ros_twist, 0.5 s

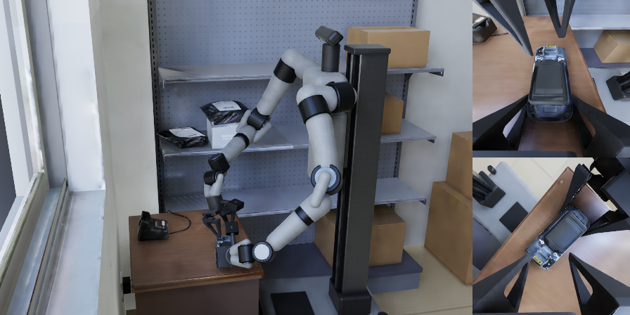R 359 109 66, -27 24 -93, 68 73 -1, 66. L 347 193 14, 4 -85 -53, -100 -6 1, 67. Camera 494 1736 935, -10 -93 -34, -99 11 0

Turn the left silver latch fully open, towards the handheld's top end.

right_twist: {linear: {x: -0.005, y: 0.000, z: 0.000}, angular: {x: 0.01, y: 0.01, z: 0.02}}
right_gripper: {position: 0.066}
left_twist: {linear: {x: 0.000, y: 0.001, z: 0.000}, angular: {x: 0.00, y: 0.00, z: 0.00}}
left_gripper: {position: 0.026}
